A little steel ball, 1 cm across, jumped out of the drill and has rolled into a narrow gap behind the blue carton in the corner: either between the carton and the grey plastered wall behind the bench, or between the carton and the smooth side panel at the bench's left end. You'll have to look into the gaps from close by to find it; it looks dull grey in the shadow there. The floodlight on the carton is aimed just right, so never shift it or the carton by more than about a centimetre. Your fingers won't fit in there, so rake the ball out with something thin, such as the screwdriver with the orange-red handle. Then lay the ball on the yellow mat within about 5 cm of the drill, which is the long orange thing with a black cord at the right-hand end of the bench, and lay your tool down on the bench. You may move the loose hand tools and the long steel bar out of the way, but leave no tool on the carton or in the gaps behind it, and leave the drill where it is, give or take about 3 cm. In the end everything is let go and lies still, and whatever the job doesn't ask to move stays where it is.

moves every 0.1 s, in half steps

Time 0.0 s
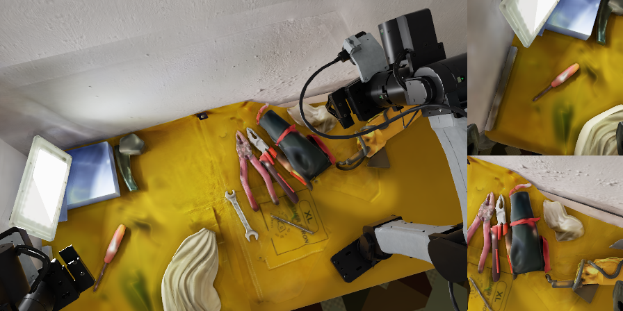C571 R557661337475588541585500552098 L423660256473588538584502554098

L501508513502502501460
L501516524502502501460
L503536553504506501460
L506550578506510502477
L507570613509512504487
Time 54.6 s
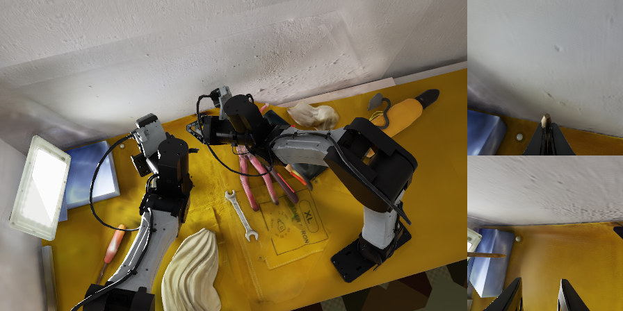C571 R475717345418546533556577532026 L446699335447535577584510553005

L490458414463508476495
L484462401454508472495
L484490391445510471495
L488514389438510471495
R494498498504498498500 L494530390435512468495
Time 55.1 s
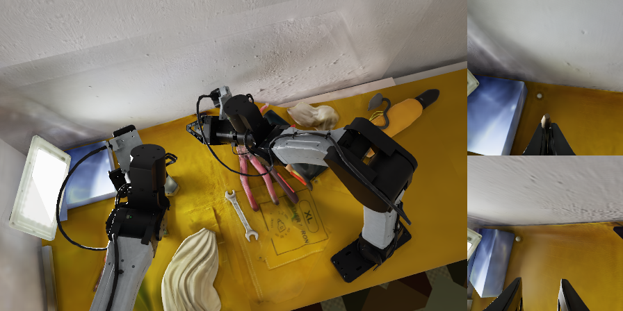C571 R475717345418546533556577532026 L443689318459560569588507546005

R488498497508496496500 L498534391436512467495
R471500493517492489500 L499532389437512465495
R458498491526490483500 L502526386438514466495
R443502491534488477500 L506524384438514466495
R439508491543486471500 L507524377439514469495
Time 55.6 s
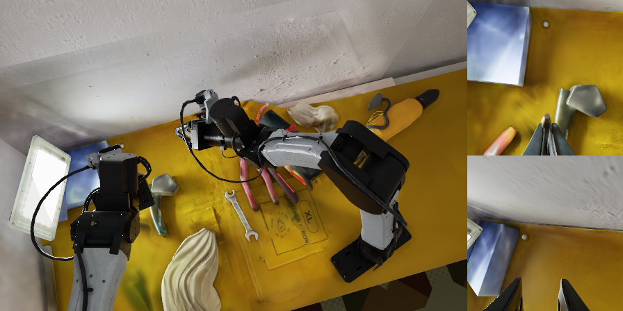C571 R467715342418546533557568546026 L442694300478586545592503539005

R436514491547486466500 L509528371438514471495
R438516492549486466500 L512530364436516474495
R436522496550488464500 L514532360436516477495
R435528500550488464500 L513532357435516478495
R427540504550488464500 L512530366441514480495
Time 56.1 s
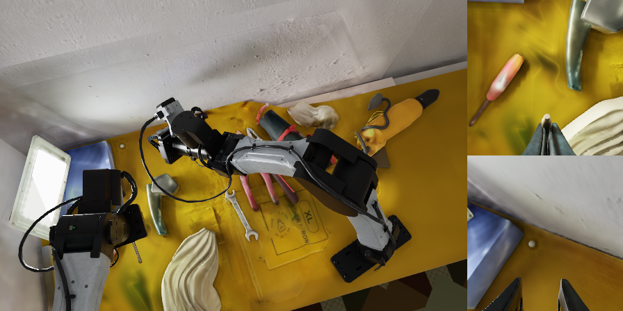C571 R450716339421549538559541570026 L443700279494599515595501532005

R425550505548488465500 L510532370442514483495
R425554508545490465500 L510528391452512485495
R429554506544490467500 L508518412462510489495
R442546507538492472500 L505508438474506492495
R454538508531494475500 L503502456482504495495
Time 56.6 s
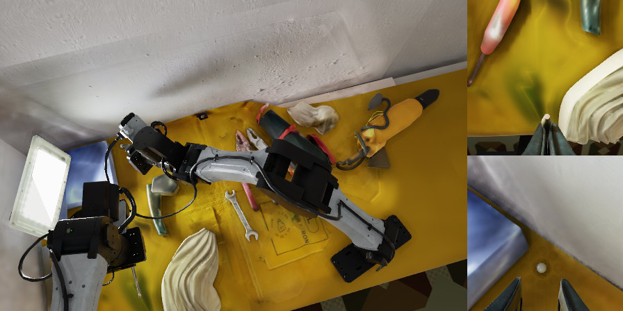C571 R433724338426550544556512582026 L444704266500600496596501526005

R474528509522498481500 L501498467485502497495
R486520510514500486500 L499500468485502497495
R500516507509502489500 L498500470485502497495
R501512506504502493500 L500500471487500498495
R502512504503502495500 L499500476489500498495
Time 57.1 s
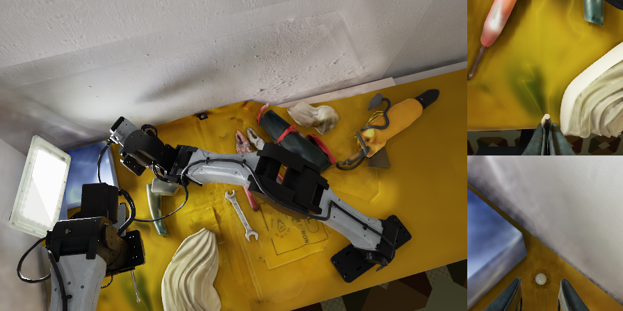C571 R430726339428551547555502583026 L444704264501600492597501526005

R501512503 L501500484492500497495
R501512503 L499500490
R502512501 L501500496
R502510501
R500506500
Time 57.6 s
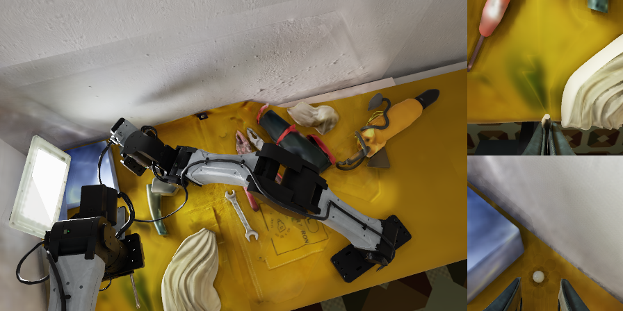C571 R431727339429552548556500583026 L444704262502599489597501526005

hold
hold
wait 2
R497504501
R494510501
R493516503
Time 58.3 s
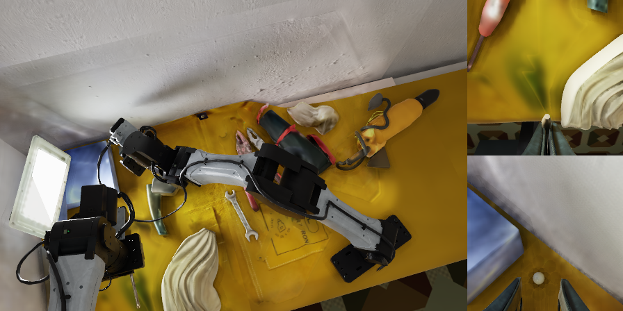C571 R430728339429552548556500583026 L444704262502599489597501526005

R493518503
R493514503
R493512503
R492510504
R491508503
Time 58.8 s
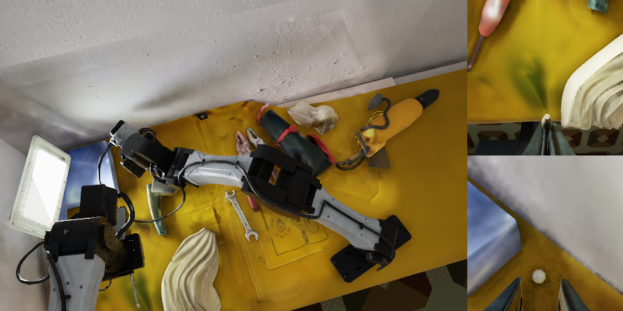C571 R429732339430553548556500583026 L444704262502599489597501526005

R491508503
R489508505
R492504504
R489504505
R491502506
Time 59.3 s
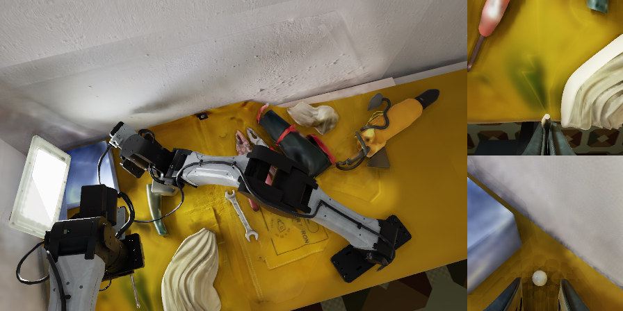C571 R428735340430553548556500583026 L444704262502599489597501526005

R488502507
R489504505
R492506504
R495508504
R498508503
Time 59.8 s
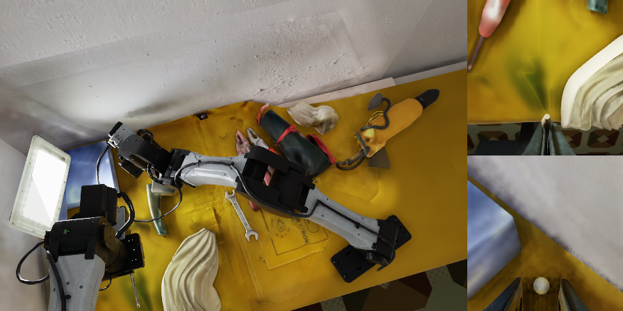C571 R427736340430553548556500583026 L444704262502599490597501526005

R498510503
R499514502
R499516502
R502516501
R502516501
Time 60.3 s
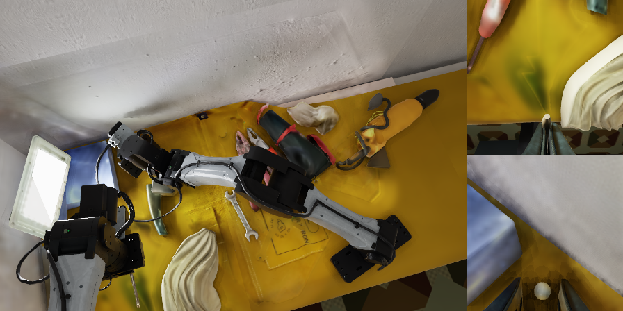C571 R426736341429551548556500583026 L444704262502599490597501526005

R504516501
R504516501
R504516501
R504516501
R506516499
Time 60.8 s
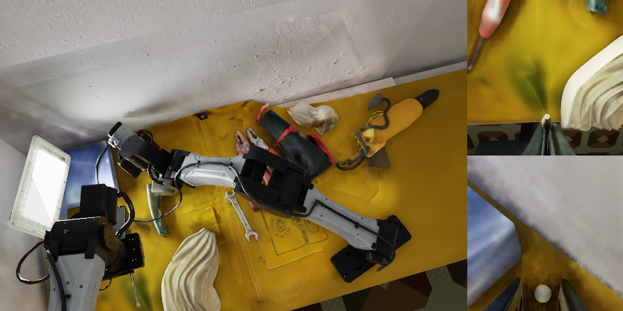C571 R426736341428550548556501583026 L444704262502599490597501526005

R506516499
R507516500
R508516498
R508516498
R508514498
R507514497
R500500500500500500500
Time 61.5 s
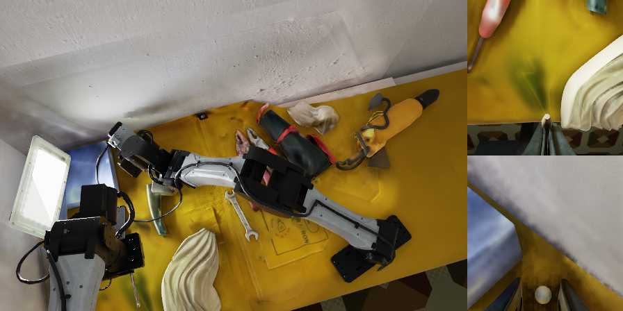C571 R426736341428550548556501583026 L444704262502599490597501526005

hold
hold
hold
R500500500500500500473
R500500500500500500473
R500500500500500500491
R502500501500500500491
R502500501500500500491
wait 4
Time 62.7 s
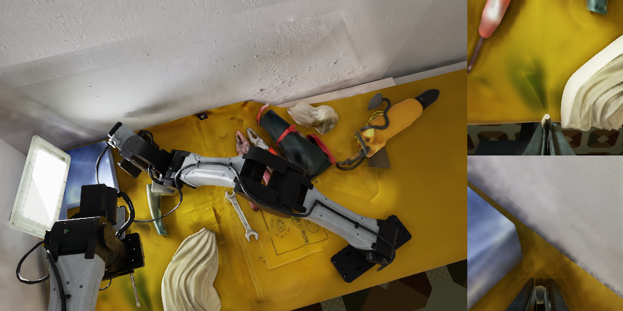C571 R425736341428549548556501583009 L444704262502599490597501526005

R505494496
R510488492
R523472487
R536456483498502496491
R559434479496504492491
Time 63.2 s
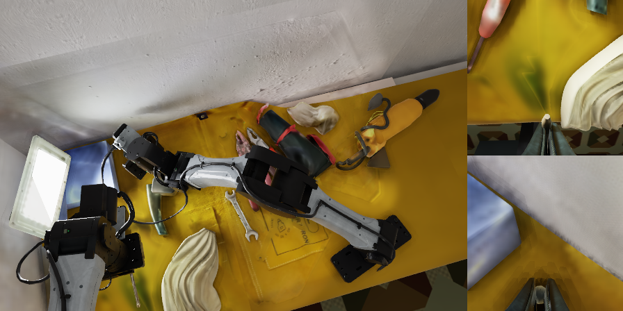C571 R430736339428551548556500583009 L444704262502599490597501526005

R574414479494506494491
R595392487492510497491
R606374496492514502491
R616362506492518504491
R629364516491522503491
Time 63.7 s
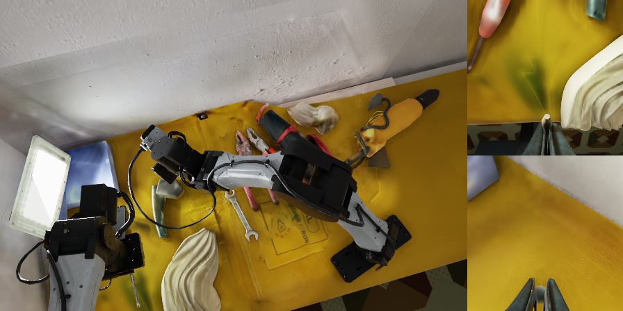C571 R454729334439564547560498580009 L444704262502599490597501526005

R634370522489524505491
R638376520488524507491
R639390516488522507491
R642404511489520505491
R643420509491518506491
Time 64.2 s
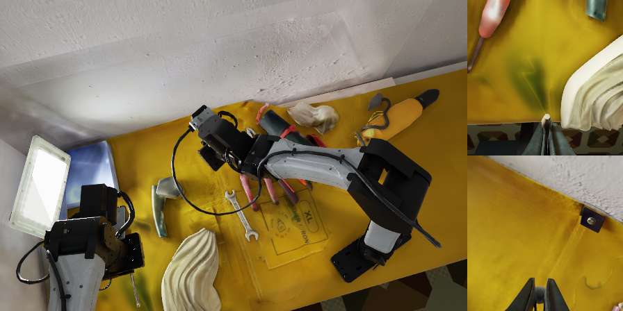C571 R487717337452573548571500570009 L444704262502599490597501526005

R646430508491516506491
R646438508494514506491
R644442507497510505491
R643446506497506505491
R644450504498504503491
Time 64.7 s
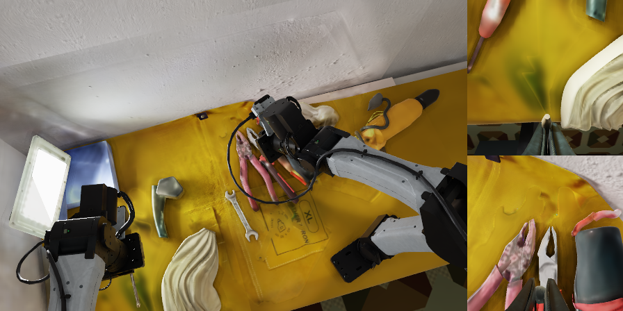C571 R522713339462579548580502559009 L444704262502599490597501526005

R644454504498504503491 L499510497497500501495
R643458502497502501491 L501518496494500498495
R641460501498500499491 L501540491488500497495
R640462499498496499491 L503558488483500496495
R640466495498494499491 L505582482474500495495
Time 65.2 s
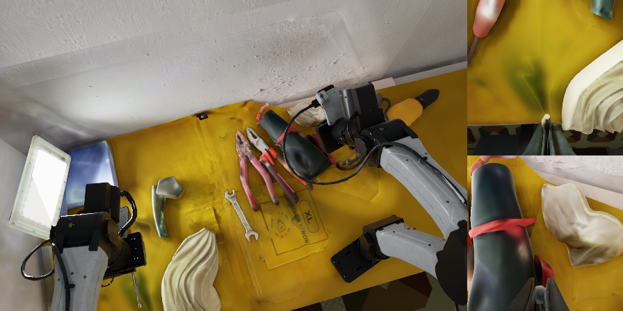C571 R558712341472585545588503548009 L444709262502599484597502526005

R640466495499492497491 L506594477471500493495
R635464499502490497491 L504596479471500490495
R633460509505488496491 L504592479472500491495
R633470517508486496491 L505578482478500493495
R633482517508486496491 L503566481481500492495
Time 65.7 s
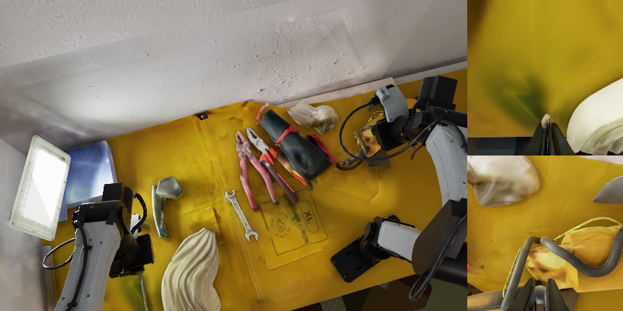C571 R592714340478590538591505541009 L445727259506594467597503525005

R629500519511486495491 L504548483486500493495
R627510522513486494491 L503538485489500495495
R611524528516486494491 L501530484491498496495
R600530538520486492491 L501528484491498496495
R577530547524486489491 L501526481489498495495
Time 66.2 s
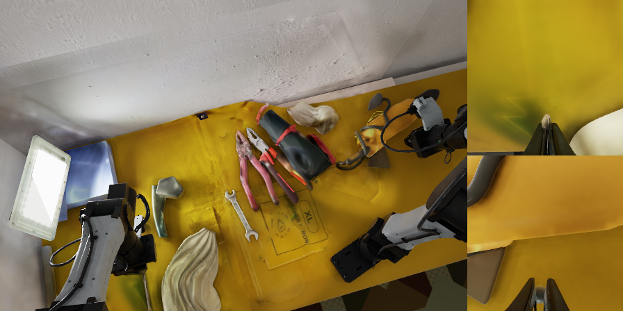C571 R615727337476592531591510540009 L445733260507593463597502525005

R564528552524488489491 L502526479489500495495
R544514553525492488491 L502520479491500496495
R530508552524494489491 L501514481491500496495
R522492546523496491491 L502510479491498496495
R514488536519498493491 L502508479491498496495
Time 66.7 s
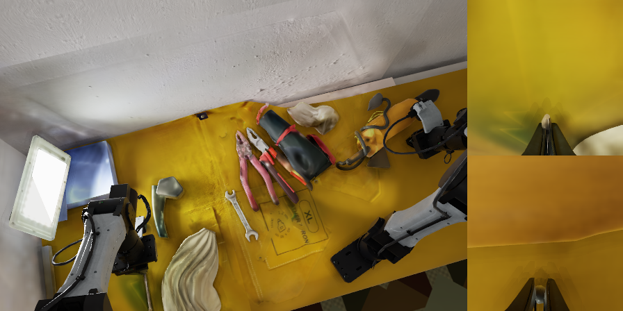C571 R620736341477591534589506544009 L445736260508592462597502525005

R511482531516498494491 L501506481492498497495
R508478527515498496491 L501504481492498497495
R509476526514498497491 L501504481492498497495
R509476523514498497491 L501504481492500497495
R507474522514500497491 L502504482494500498495
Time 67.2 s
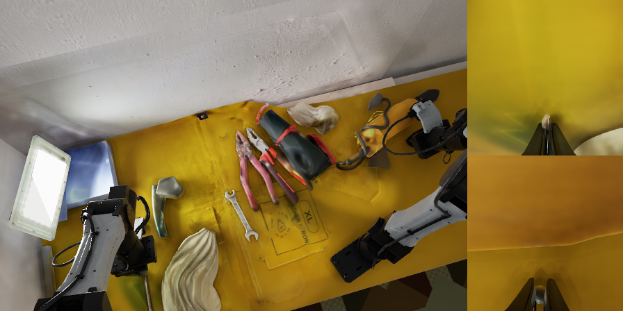C571 R620736342478591535589505545009 L445736258509591460597502525005

R506474523514500497491 L503500488
R506474521512500496491 L503498492
R508476517509500497491 L501496498
R507478514508500498491 L501496498
R507484512507500497491 L501496498
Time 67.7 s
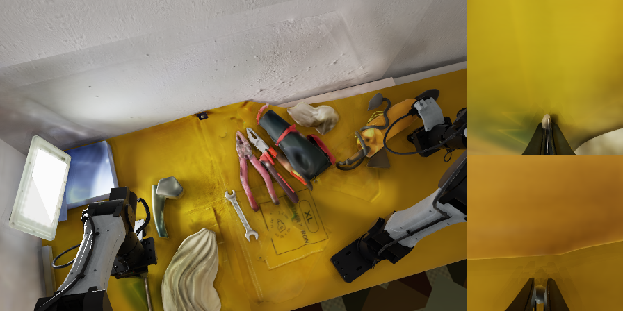C571 R620734344478589539589503545009 L446737257509591459597502525005

R504488508 L501498498
R504494505
R503498502
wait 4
R501508498
R501514498
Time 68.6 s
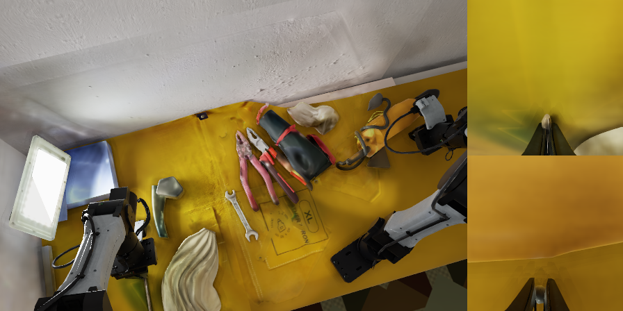C571 R621733345479589541589500546009 L446737257509591459597502525005

R500516500
R498522496
R494528494
R494530491495500504491
R491538489492500504491
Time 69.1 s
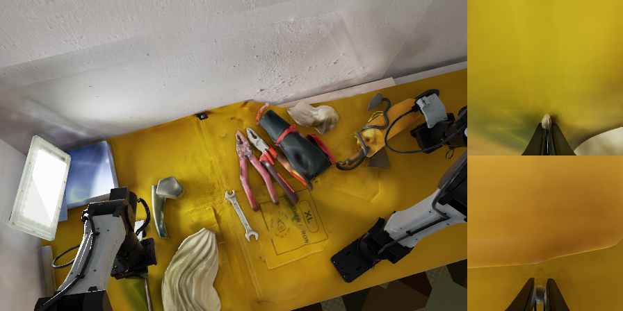C571 R622733347481588543589497545009 L446737257509591459597502525005

R488540485492500504491
R488540485492500504491
R489540483492502504491
R489542483492502504491
R489538483492500504491
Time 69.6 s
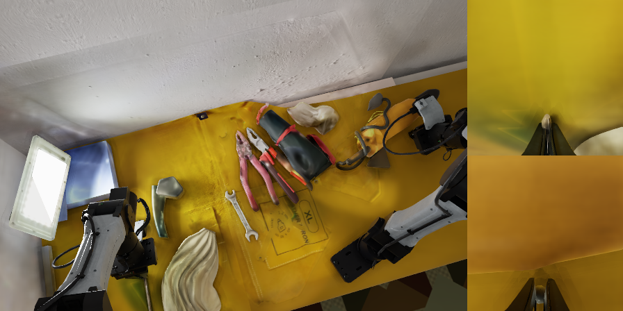C571 R622736347481588543589497545009 L446737257509591459597502525005

R489534483492500504491
R491528484492500504491
R489526483492502504491
R488526482491500506491
R488526482491500506491
